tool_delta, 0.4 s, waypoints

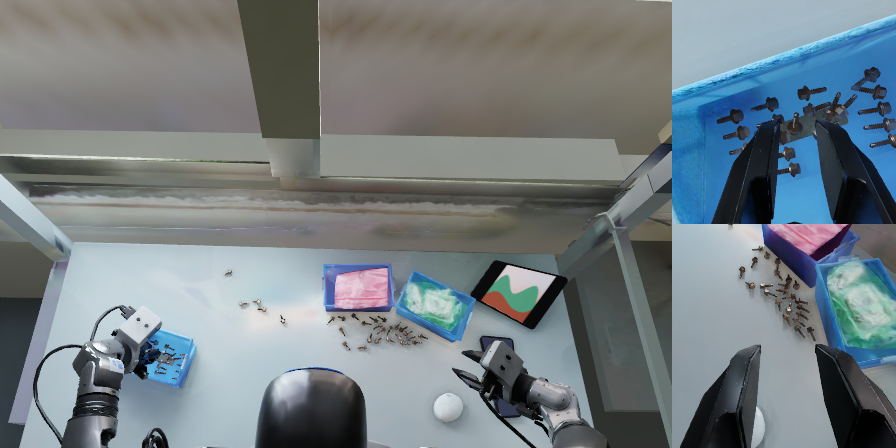R 241 900 184, -69 54 48, 58 2 81, 32. L -339 994 226, 23 93 30, 82 -2 -57, 21. Camera 1031, 2 89 45, 100 -2 0

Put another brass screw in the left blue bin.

R500500500500500500500 L542516455493500517502
